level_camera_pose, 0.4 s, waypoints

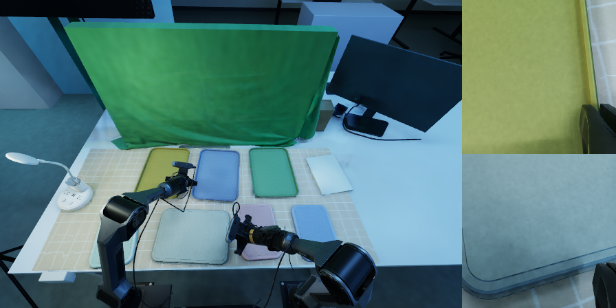R 21 819 251, -57 76 29, 32 -12 94, 0. L -222 844 516, -15 78 60, 97 22 -5, 8. Camera 870, 2 78 63, 100 -2 0
R505705313443576529532488594000 L444711379485578560597522495008

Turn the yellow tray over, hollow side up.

R505705312442576529531488594000 L444711379484579560597522497000
